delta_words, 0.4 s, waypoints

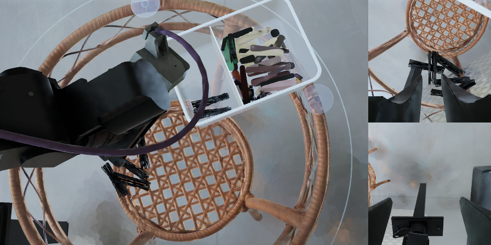R 416 378 253, 1 87 50, 100 -1 -1, 87. L -139 648 132, 23 93 30, 73 4 -68, 24. Camera 700, -9 97 22, 100 9 0

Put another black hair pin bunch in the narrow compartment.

R right 0 L left 1 down 29 near 2 tipaway 1 cw 2 tipright 3 open 1
